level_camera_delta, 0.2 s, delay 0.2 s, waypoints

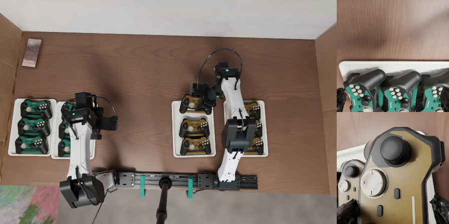R 150 1038 224, -55 79 -26, 2 33 94, 67. L -303 1002 116, -7 100 2, -3 2 -100, 92. Camera 1147, 1 99 17, 100 -1 0

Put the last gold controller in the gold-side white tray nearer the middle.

R496529492498495506460 L500500500499500500500
